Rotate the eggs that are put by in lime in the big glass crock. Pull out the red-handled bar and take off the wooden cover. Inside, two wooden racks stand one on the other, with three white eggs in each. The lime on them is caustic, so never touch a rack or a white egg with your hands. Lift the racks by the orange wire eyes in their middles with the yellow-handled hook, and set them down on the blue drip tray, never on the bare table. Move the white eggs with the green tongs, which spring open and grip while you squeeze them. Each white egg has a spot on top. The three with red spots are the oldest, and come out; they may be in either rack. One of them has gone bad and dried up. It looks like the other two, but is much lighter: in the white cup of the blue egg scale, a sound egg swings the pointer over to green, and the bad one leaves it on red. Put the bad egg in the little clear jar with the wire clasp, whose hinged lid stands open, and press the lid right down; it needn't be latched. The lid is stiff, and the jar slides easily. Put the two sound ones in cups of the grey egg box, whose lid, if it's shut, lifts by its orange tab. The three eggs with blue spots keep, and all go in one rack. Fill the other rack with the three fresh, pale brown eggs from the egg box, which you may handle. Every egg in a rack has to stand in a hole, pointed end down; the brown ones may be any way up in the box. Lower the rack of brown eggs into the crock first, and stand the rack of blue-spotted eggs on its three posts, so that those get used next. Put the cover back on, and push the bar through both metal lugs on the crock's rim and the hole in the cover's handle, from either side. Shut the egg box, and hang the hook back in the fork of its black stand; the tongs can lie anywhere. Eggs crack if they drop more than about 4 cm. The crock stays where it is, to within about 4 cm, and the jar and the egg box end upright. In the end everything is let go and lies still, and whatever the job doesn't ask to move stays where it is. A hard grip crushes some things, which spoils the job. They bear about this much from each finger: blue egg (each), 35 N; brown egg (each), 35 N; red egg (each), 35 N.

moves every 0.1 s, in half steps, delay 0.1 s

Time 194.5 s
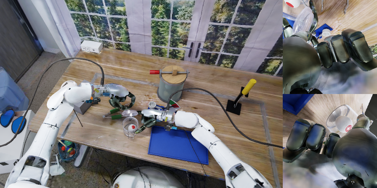C554 R494714355431558456537476410076e582652273 L488689366538589475555500583000e412655278

L503526430503500507500
L504536438503500507500
L506542444505502507500e483506444
L506540454503500507500e485502456
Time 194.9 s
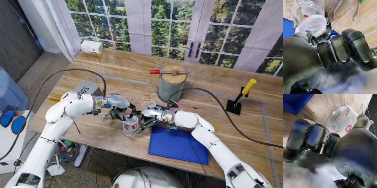C554 R494714355431558456537476410076e582652273 L489694354532592479555500583000e409658267

L503538463501500508500
L503528475
L503522485500502502500
L504514491
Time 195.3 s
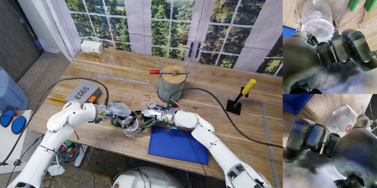C554 R494714355431558456537476410076e582652273 L489700349528594481555500583000e407658261

L502516491
L502516491
L502514491
L502514491
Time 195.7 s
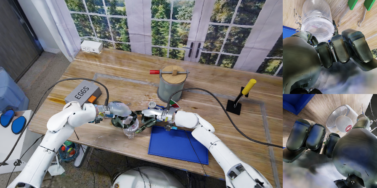C554 R494714355431558457537476410076e582652273 L489700349528594482556499583000e407658260

L502514489
L502514489
L502514491
L502514491
L502514489
R500502498500500500521 L502502489
R500502498500500500521 L502490487
R509496502498500500517 L484464483498500500516
R515480513 L468438484500500500516
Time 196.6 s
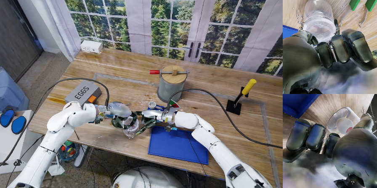C554 R494715354431558456537475410089e582652273 L489699347528594480556501583002e406657260

R532462529 L434430484500498500540
R542450539 L412432478500498500537
R554440526 L404440480501498504540
R556434508 L410444478503498504534
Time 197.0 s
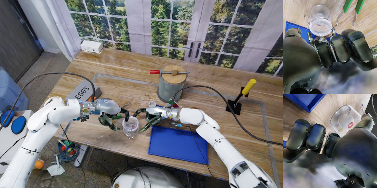C554 R500712356431557455537474411090e584650274 L478687344529593479556501583044e400653256

R566428473 L436460486502500502529e457458476
R569426448 L457478490500500502516e464462484
R568430440 L478494494498498502506
R562434443 L493502497
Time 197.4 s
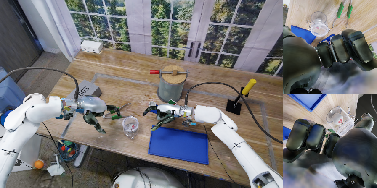C554 R512699352431557456536474410090e598649265 L465677341528594481556500583087e392646252

R545450461
R530468476
R510480490 Le491490498
R502486500 Le491490498
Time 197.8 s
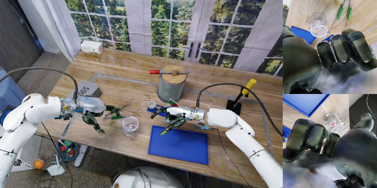C554 R522691343431557456536475410090e609646255 L465678341528594480555501583087e391645252

R496488503 L499502496
R499488504
R499488504
R499488504
R499488504
R499488504
R499488504
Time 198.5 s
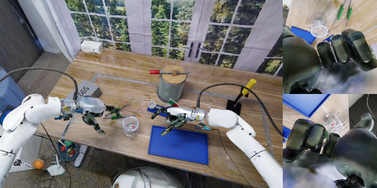C554 R523690342431557456536474410090e609645254 L464678341528594480555501583087e390644252

R499492504
R498494502
R498496502
R498496502
R498496502
R498496502
R498496502
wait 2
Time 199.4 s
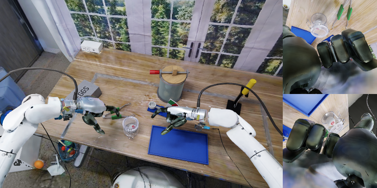C554 R523690343431557456537475410090e609645254 L465678341528594480555501583087e390644251

hold
hold
hold
hold
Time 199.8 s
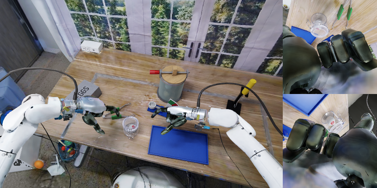C554 R522689343431557456537475410090e609645255 L465678341528594480555501583087e390644251

hold
hold
hold
hold
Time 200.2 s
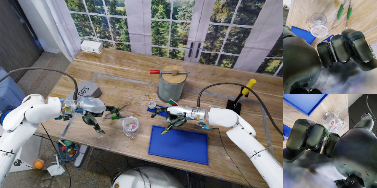C554 R522689343431557456537475410090e609645255 L465678341528594480555501583087e390644251

hold
hold
hold
hold
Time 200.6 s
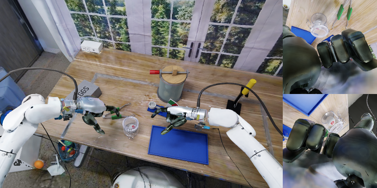C554 R522689343431557456537475410090e609645255 L465678341528594480555501583087e390644251

done
